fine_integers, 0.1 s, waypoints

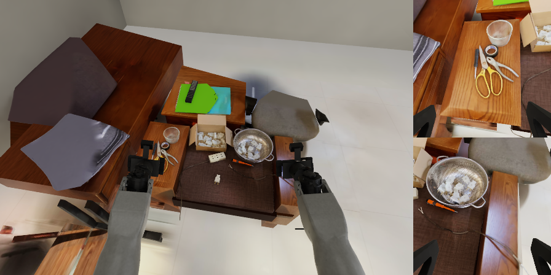R 588 -299 343, 77 -10 -63, 0 -99 16, 89. L 598 284 349, 78 9 -62, -2 -99 -17, 89. Base. Camera 159 60 1080, 60 -2 -80, -1 -100 1
58767,-29950,34318,27125,1030,12814,8911,59779,28439,34927,-27052,1427,-12862,8891,0,0,0

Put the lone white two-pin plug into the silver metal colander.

58769,-29950,34321,27125,1030,12815,8910,59778,28438,34927,-27052,1427,-12862,8891,1496,-43,178
